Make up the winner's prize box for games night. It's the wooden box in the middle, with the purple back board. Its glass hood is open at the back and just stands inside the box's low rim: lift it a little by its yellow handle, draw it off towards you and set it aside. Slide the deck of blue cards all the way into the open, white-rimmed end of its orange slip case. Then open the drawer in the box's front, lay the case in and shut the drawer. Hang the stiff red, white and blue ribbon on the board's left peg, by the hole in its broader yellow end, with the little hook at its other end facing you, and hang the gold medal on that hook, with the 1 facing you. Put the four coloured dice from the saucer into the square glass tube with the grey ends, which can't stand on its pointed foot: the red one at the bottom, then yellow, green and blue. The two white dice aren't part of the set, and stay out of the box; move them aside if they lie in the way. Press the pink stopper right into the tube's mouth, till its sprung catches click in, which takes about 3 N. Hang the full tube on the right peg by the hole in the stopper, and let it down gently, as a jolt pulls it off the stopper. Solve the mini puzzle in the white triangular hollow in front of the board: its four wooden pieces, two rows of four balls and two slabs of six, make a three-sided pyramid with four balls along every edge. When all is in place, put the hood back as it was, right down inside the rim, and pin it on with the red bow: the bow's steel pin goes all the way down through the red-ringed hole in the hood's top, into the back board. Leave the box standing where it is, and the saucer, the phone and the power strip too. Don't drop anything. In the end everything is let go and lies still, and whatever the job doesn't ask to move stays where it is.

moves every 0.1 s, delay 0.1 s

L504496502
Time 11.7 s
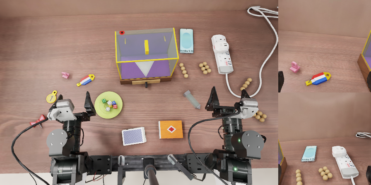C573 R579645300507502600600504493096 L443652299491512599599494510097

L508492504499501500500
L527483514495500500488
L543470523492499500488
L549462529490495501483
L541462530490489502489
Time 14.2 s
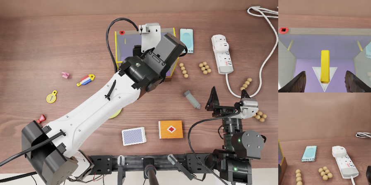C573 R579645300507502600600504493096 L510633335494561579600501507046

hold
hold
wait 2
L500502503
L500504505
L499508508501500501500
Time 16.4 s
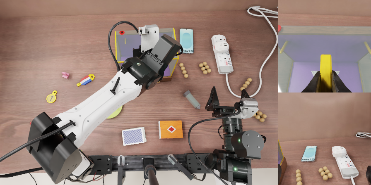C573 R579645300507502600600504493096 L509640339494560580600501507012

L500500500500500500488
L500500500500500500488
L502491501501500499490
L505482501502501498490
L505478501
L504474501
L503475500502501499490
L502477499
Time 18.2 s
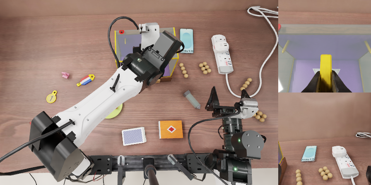C573 R579645300507502600600504493096 L509638339493563577600504506012

L500485501505499497490
L499485501505498497490
L499486501504498497490
L499488501504498497490
L499490502504498497490
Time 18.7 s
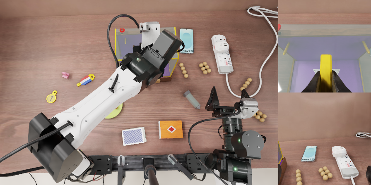C573 R579645300507502600600504493096 L509636339494562578600503505012

L499494502503498498490
hold
hold
L500503499
L500503500
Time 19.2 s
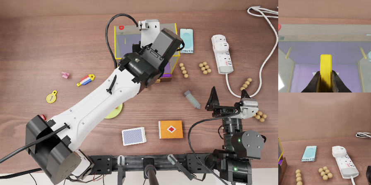C573 R579645300507502600600504493096 L509634339494560580600501506012

L500503500
L500503500
L500503500
L500503500
L500503500
L500503500
L496502493499499501490
L493501486
L494501473498499502490
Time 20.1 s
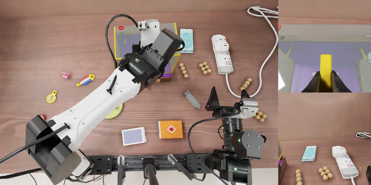C573 R579645300507502600600504493096 L509634339494559580600501507012

L495501462497499502490
L497501458497499502490
L496502459497498502490
L489503462498497502490
L483504464498496502490
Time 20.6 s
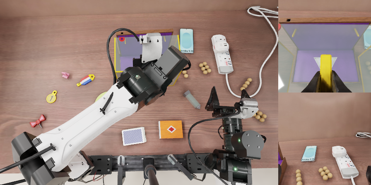C573 R579645300507502600600504493096 L510631322496562578600501504012

L460504473498495501490
L442503482499494501490
L429503486499496502490
L424505490498497503490
L425509491497500505490
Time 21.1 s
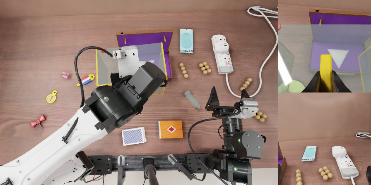C573 R579645300507502600600504493096 L488627313493560580599496512012

L429514491495503507490
L437517499493506507490
L445518506492508507490
L460518528492510506490
L472520545490512505490
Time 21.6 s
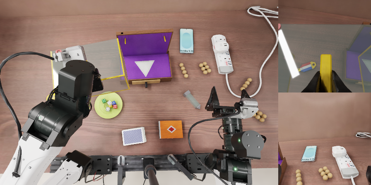C573 R579645300507502600600504493096 L456625315484558580598499521012

L483523561490513503490
L490521570491514501490
L492510576495513498490
L491502577498511497490
L488501578499510498490
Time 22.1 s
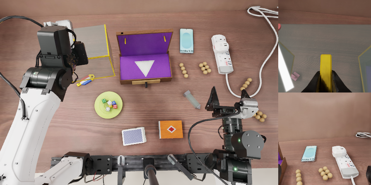C573 R579645300507502600600504493096 L445631342485564576599504517012

L486504578499509498490
L485508576498509497490
L484511575497508497490
L486511574498508497490
L487511575499508497490
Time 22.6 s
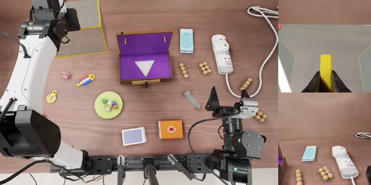C573 R579645300507502600600504493096 L436632373485565575599505516012

L494517562500509497490
L501525548501509497490
L506541524499509496490
L508553510498508496490
L508552501496507496490
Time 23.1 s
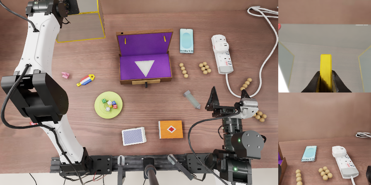C573 R579645300507502600600504493096 L433639391486561578599505514012

L507552495493507496490
L507533498496507496490
L506517503500507496490
L506513503499506496490
L505516500498506496490
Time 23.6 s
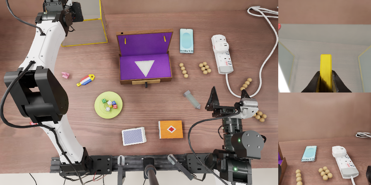C573 R579645300507502600600504493096 L433647390487563577599505513012

L505517499497506496490
L505517499497506496490
L505516499497506496490
L505515499497506497490
L504513500498504498490
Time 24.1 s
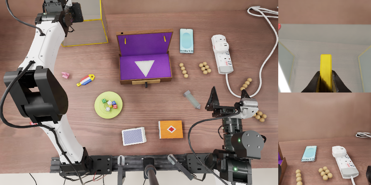C573 R579645300507502600600504493096 L434649390490564577599503511012

L504510500498503498490
L503509501
L502506501
L500504500
L500504500
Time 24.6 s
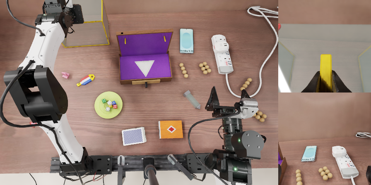C573 R579645300507502600600504493096 L434650390493564576600502508012

L501504500
L501504500
L500504500
L500503500
L500503500
L500503500
L501503500
L501503500
L500503500499500500528
L500503500499500500528
L500503500499500500519
L499506499
L499507498
L499507498
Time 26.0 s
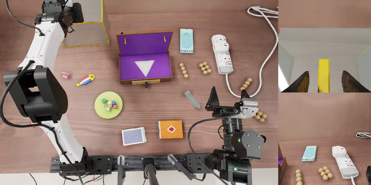C573 R579645300507502600600504493096 L435649390494563577600501507038

L499506498
L499505498
L499505499
L499504499
L499503499
hold
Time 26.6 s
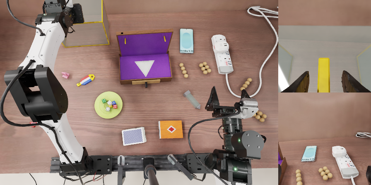C573 R579645300507502600600504493096 L435651390494564576600501507038

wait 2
L499498496
L498496493499499501500
L500484485
L501471479499500500500
L510462467502501501500
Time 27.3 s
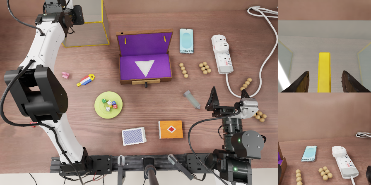C573 R579645300507502600600504493096 L435652387494568573600501507038

L519456459506502501500
L521462446507501501500
L523471439506501501500
L527485433503505500500
L527493432502509500500
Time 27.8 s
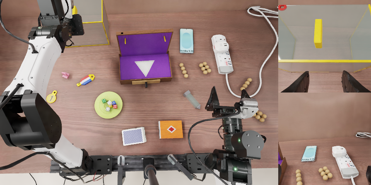C573 R579645300507502600600504493096 L441643366495567574600502506038

R499503500497499498500 L526503431502517500511
R498505500494498496500 L526509430502525501511
R488520500484490487500 L533516428501532500513
R480530500476483478500 L538520428500537500509
R470534496474473472500 L543520429501539500512
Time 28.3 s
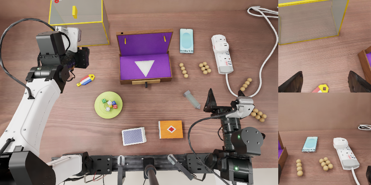C573 R577653300501520598600497499096 L449651336513569571598501481057

R463534492474466470500 L545520428502541500508
R461530486477460472500 L545519428502541499512
R462527483479457474500 L544518428503541499509
R461523478483453478500 L547518428504543499512
R461520475485450482500 L549519427505544498508
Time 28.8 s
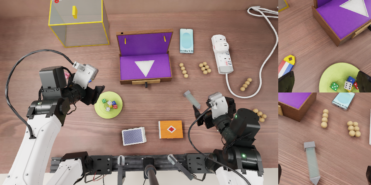C573 R565672293475563573585479548096 L463662306543573553579498439077

R461513471487448489500 L547519427506543498512
R461508468489446494500 L544519428506542497509
R460500468493445502500 L541519428506541497505
R460494467495445508500 L540521427505541497500
R463491472498450514500 L535523437506536497500
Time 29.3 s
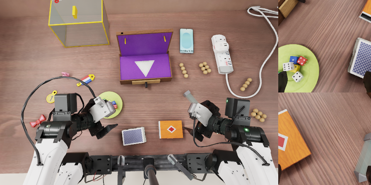C573 R552680278446581524538498592096 L478672276563574524540496408089

R467491477501455518500 L529526448506530496500
R477505486505469515500 L519531466503519496500
R485518493509481511500 L511535480502511496500
R491515496508490507500 L506524487500506497500
R493508489501494505500 L505513486498505497500
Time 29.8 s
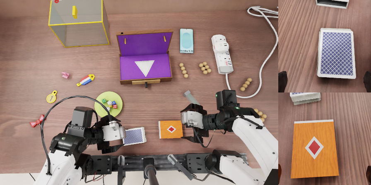C573 R545684272432573501503501600096 L484684265567573512517500402089

R494501493500496504500 L505503491500504497500
R495500495500497504500 L505501493501504496500
R495500495500497503500 L505501492500504496500
R495499495500498503500 L505501493500504496500
R496500496500498503500 L504500494500503497500
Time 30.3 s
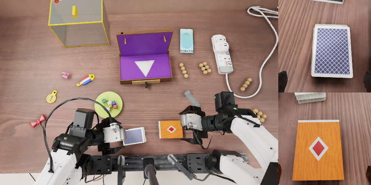C573 R544685271430572499500501600096 L485685264569572511515500401089

R497500497 L503500496
R498500499 L502500498
hold
hold
hold
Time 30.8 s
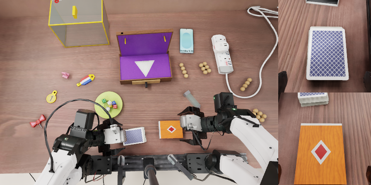C573 R543684271429570499499501600096 L486685263570571509514499401089

hold
R500504499 L502503500
R499507499 L503506500501499501500
R497512497 L505512499499498502500
R496514497500500499500 L504517499498496503500
R497512496 L502516499496495504500
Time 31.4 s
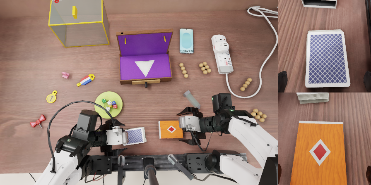C573 R542688271429570500497497600096 L489687263572569511510505401089

R497510497497501500500 L499516498495494505500
R498509498497502500500 L499515500496494504500
R498509498497502500500 L498514501497495504500
R498506498497502500500 L497512500496495504500
R498505499497502500500 L498511501496496504500
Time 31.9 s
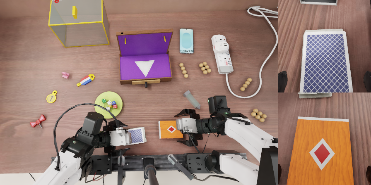C573 R541692270429570499496497600096 L490691262571570510511503401089

R497506500498502500500 L499511502498496503500
R497507499498502500500 L498512501497496503500
R498505498497502500500 L497510500497496503500
R499502498496502500500 L496507501497496503500
R500501500497502500500 L496505502498497503500
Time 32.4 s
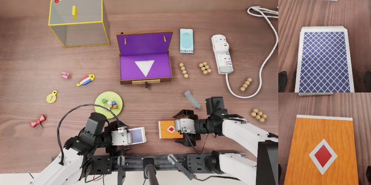C573 R540694270429570499496497600096 L491694262570571509512501401089

R500500501498502500500 L497504502499497503500
L497503503500497503500
L497503503500497503500
L497503502499497502500
L498502501
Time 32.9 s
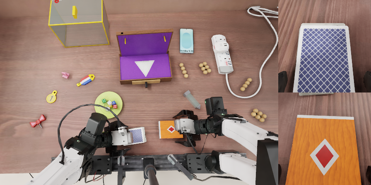C573 R540694270429570498497499600096 L490694262569572510514501401089

hold
hold
hold
hold
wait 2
R500499501501500500472 L500500500500500500468
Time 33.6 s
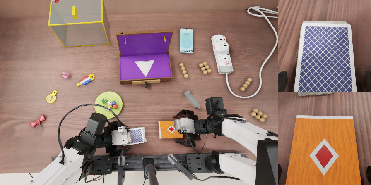C573 R540694270429570498497500600096 L490695262568573511515500401089

R500499501501500500472 L500500500500500500468
R500499501501500500486 L500500500500500500486
R500499501500500499494 L500500500500500500491
R500499501500500499494 L500500500500500500491
R500500501500500500494 L500500500500500500491
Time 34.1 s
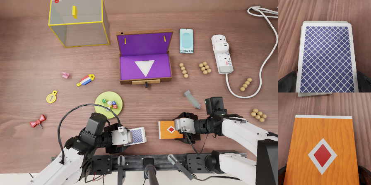C573 R540694270429570498497500600074 L490695262568573511515501401067

R501500501500500500504 L502488508503500498490
L504477515506499496490
L505476515506499496490
L515477521506505497490
L521481522503510498490
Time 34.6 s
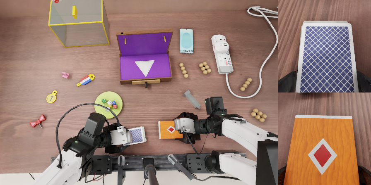C573 R540694270429570499497499600074 L490692264568572513516502401067

L519485519502510498490
L518491512502510498490
L519493509503510497490
L519494509502510497490
L517493508502508497490
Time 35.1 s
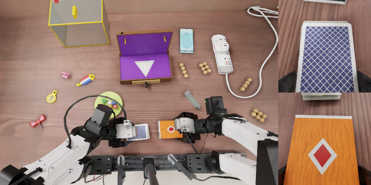C573 R540694270429570498497499600074 L494693267566575503507498400067

L516492508504506496490
L516492508504504496490
L516494508503503497490
L515496507502501498490
L513496508
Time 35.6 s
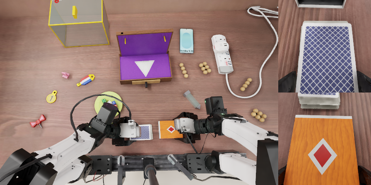C573 R540694270429570498497499600074 L498694267567574501502500400067

L509495508
L507494507
L506494507
L506494507
L506494507
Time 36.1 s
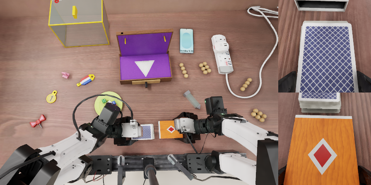C573 R540694270429570498497499600074 L499694268567574502503500400067

L505494507
L504495505
L503497502
L501498501
L501499501
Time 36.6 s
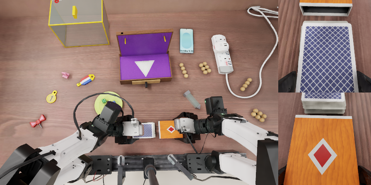C573 R540694270429570498497499600074 L500693269568573503503501400067

hold
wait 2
L503500500
L506499501500501499490
L507499501
L507500501499501499490
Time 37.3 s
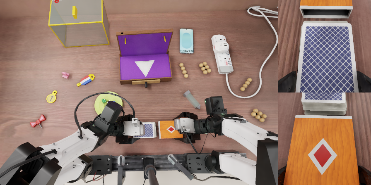C573 R540694270429570498497499600074 L502693270569573502502502400067

L508500500499501498490
L506501499
L504500498
L502500498
L501499498
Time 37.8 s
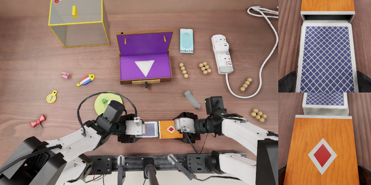C573 R540694270429570498497499600074 L504693270569572502501501400067

L501499498
L502499498
L501499498
L501499499
hold
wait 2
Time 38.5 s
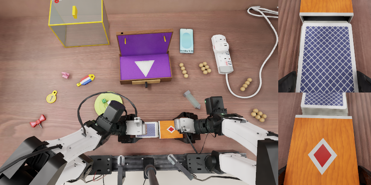C573 R540694270429570498497499600074 L504693270570572501501501400067

hold
L500500499
L499500499
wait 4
L503500501
L506501503501500501490
L506501504
L507502506
L507502506
L505503505
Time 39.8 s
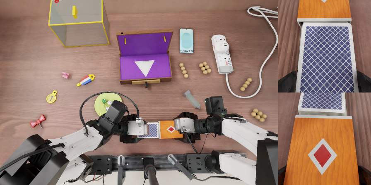C573 R540694270429571498497499600074 L506693269570571500499501400067

L506502503
L507502501
L506501501
L504501501
L503501500
